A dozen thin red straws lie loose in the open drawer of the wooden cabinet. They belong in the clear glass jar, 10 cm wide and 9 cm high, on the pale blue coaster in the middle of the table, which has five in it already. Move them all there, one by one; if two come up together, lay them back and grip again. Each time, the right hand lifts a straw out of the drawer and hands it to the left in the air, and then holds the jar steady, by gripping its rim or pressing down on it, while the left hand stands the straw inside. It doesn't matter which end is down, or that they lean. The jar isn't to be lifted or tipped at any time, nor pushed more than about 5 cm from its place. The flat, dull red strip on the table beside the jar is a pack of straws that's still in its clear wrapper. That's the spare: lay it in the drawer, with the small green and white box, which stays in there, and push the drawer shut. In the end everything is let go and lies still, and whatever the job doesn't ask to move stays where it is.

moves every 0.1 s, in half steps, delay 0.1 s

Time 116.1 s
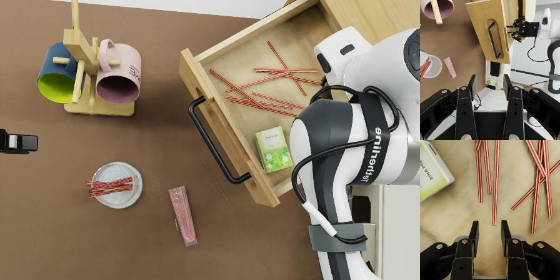C583 R564693283496600500524501597029e562631162 L449652261587550500550413501044e365616145

R516524503499508490500
R516522503499506490500
R516518503499506490500
R516514505501506490500
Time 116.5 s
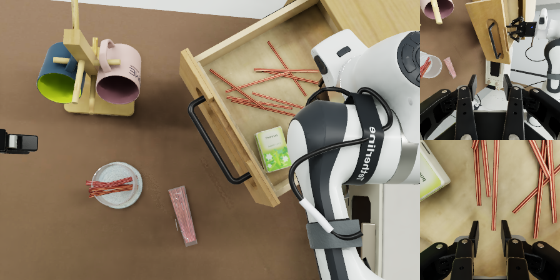C583 R564695282496600499524502597029e562631162 L449652261587550500550413501044e365616145

R516510505501506490500
R516508505501506490500
R516506503499506490500
R516504503499506490500
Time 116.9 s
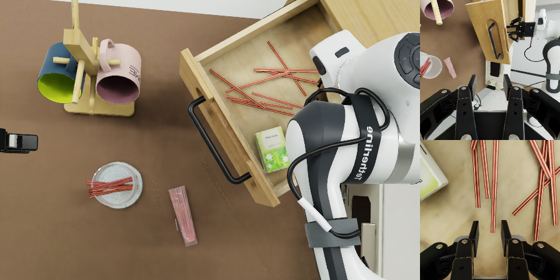C583 R564696283496600500524501597029e562631162 L449652262587550500550413501044e365616145

R512504503499506492500
R506502502500504494500
hold
hold
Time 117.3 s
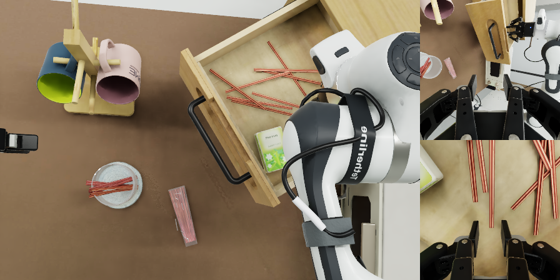C583 R566697283500600500527500596029e561631162 L449652262587550500550413501044e365616145

hold
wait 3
R500508502
R500516502
R500522502
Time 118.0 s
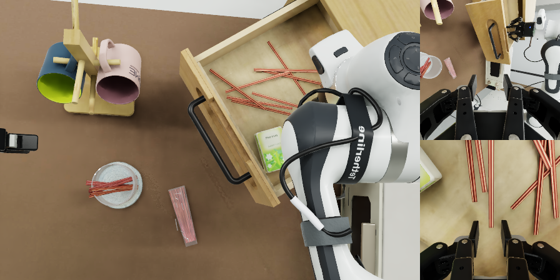C583 R566697283500600499527500596029e561631163 L449652262587550500550413501044e365616145

R500526500
R500520498500500502471
R500510496500500500471
R500512494500500500471
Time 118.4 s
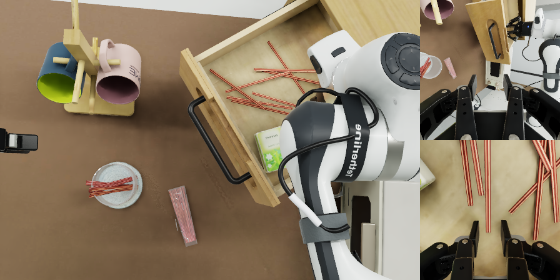C583 R566699284500600500527500596020e561631163 L449652262587550500550413501044e365616145

R499508490498500500487
R499508488
R499508488
R499508488
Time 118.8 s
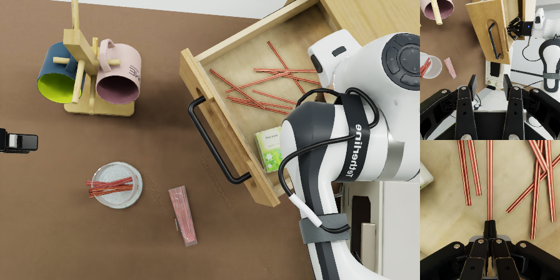C583 R566699284500600501527499596002e561631163 L449652262587550500550413501044e365616145

R499508488
R499508488
R499508488
R499508488
R499480486
R499452484
R498424476498498504497
R497398468497496508497
R495396466497494510497
R487394463497492516497
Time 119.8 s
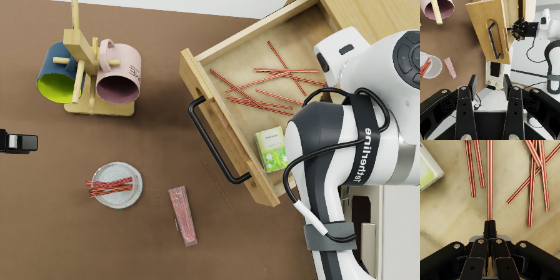C583 R566691283501600501527499596002e561630162 L449652261587550500550413501044e365616145

R481398459497490518497
R477398458498488520497
R454410457498486522497
R433422459498484522497
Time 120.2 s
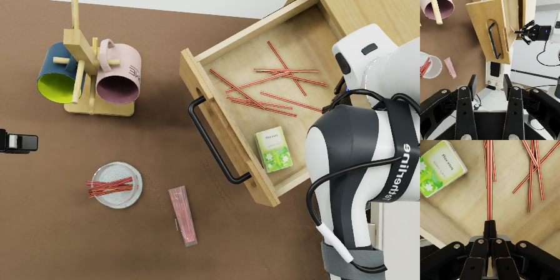C583 R565677279495600502526500597002e561628159 L449652261587550500550413501044e365616145

R416432458498484522497
R405450461498484522497
R401462462498484522497
R399472462498486520498
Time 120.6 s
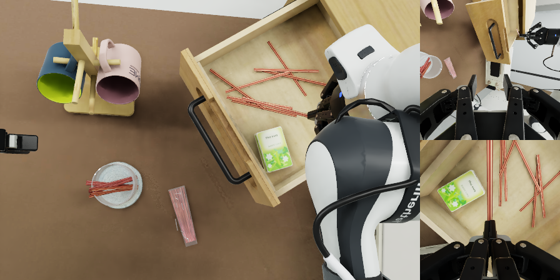C583 R554669275487599502521501598001e560626157 L449652261587550500550413501044e365616145

R425482466495488514500
R423486466497490514500
R500500500500500500500
R500500500500500500500
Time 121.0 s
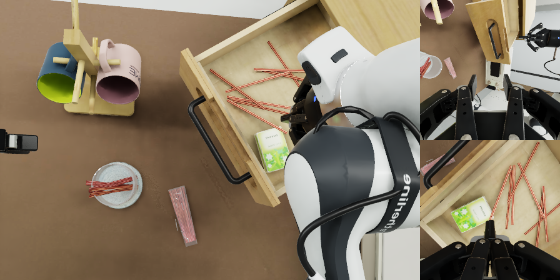C583 R543667273481598501516502599000e558625156 L449652261587550500550413501044e365616145

R508498501
hold
R498496502
R498496502
R483498515504510506500 L506508500500500496500
R466502529507520507500 L510516501499500492500
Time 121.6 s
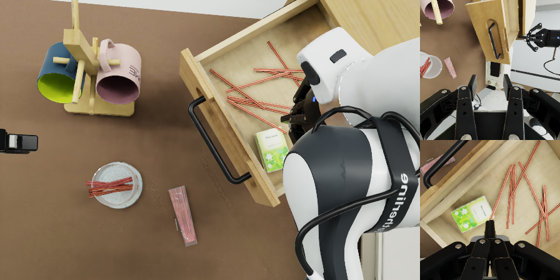C583 R544668274482598501518502598000e558625156 L449652261587550500550413501044e365616145

R453522536507530513523 L520526500501500484500
R443542537507536517523 L526534500502500478500
R454564524508540521522 L534542501504502474500
R469574509508540521509 L536546501504502472500
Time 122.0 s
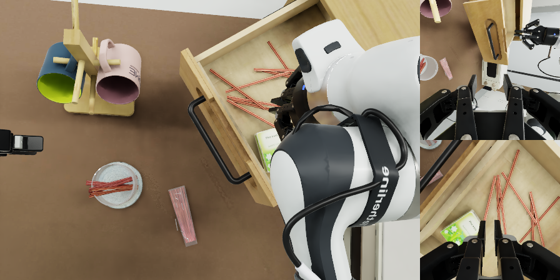C583 R539671281478597509532498595018e557625155 L451656261590544501544410502044e365616145

R485556489503530518500 L530536504504502478500
R496544476503524514500 L527530506505502482500
R500532472503518510500 L523522506505502484500
R498528474503514508500 L523516508505502484500
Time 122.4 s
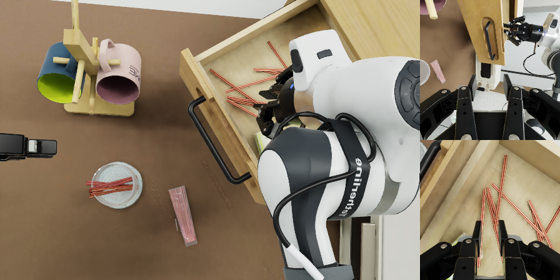C583 R536682284473595515546499589023e557623153 L454662261594535501535406502044e365616146

R496526474501512508500 L521514508503500486500
R496518478500508506500 L519510509503500488500
R498514480500506506500 L517508509503502490500
R499510484500504504500 L517506507503502490500
